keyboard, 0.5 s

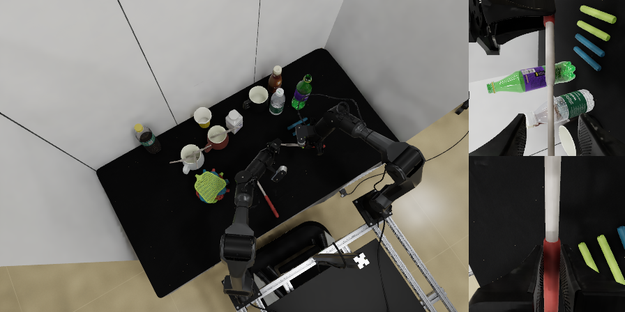R 263 1202 412, -26 96 -13, -12 11 99, 13. L 137 1163 394, 53 41 74, -31 91 -27, 42. Camera 1362, -1 96 29, 100 1 0

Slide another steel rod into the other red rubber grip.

R> a19 f47 s46 k5 e21 l14 x13 L> a71 f2 s47 k6 q16 j3 x1
